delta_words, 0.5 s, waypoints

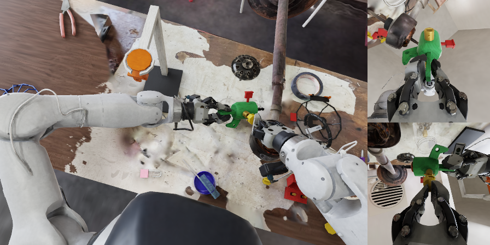R 209 572 165, -25 73 63, -97 -20 -16, 4. L 140 627 214, 99 11 1, 7 -64 77, 9. Camera 833, 0 96 27, 100 0 0

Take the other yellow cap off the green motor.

R left 12 down 123 near 87 tipnear 30 cw 13 tipright 6 close 4 L tipaway 0 close 9
